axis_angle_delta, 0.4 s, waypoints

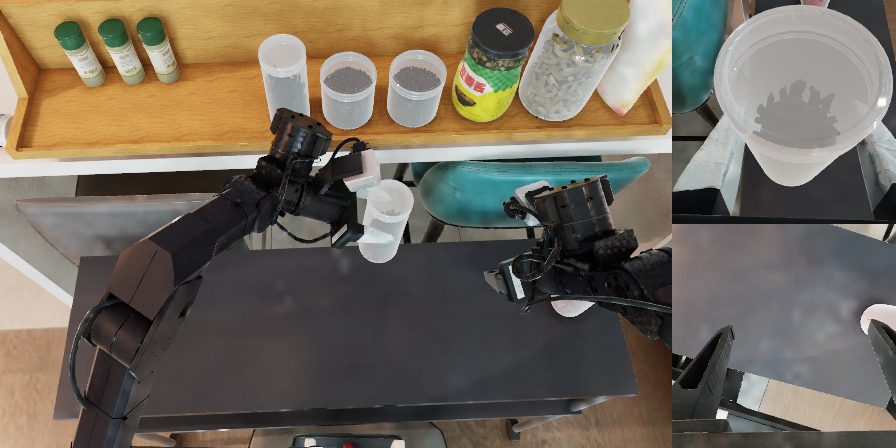R 295 -221 79, 43 17 -89, 36 -93 0, 89. L 376 -46 61, 2 -88 -48, -100 -6 7, 61. Camera 6 15 776, 45 1 -89, 2 -100 -1

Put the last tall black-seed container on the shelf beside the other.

right position: 0.0 0.0 0.0; rotation: 0.68 -0.65 0.34 0.1; gripper: 8.8
left position: 5.1 12.5 11.8; rotation: 0.04 0.06 1.00 21.7; gripper: 2.0
